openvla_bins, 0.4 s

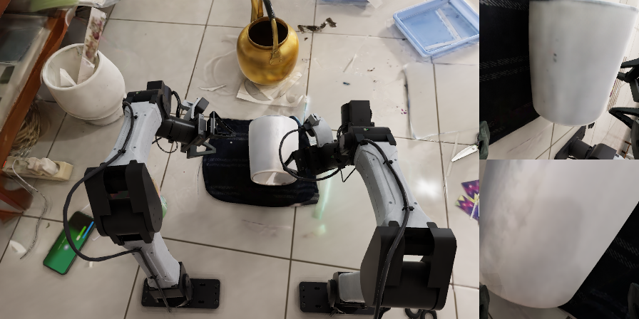R 157 6 789, -53 15 84, 81 -23 55, 97. L -50 -46 805, 84 22 50, 55 -38 -75, 98. Camera 861, -7 -40 -91

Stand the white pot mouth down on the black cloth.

141 113 147 98 83 147 255 147 128 147 116 153 121 255
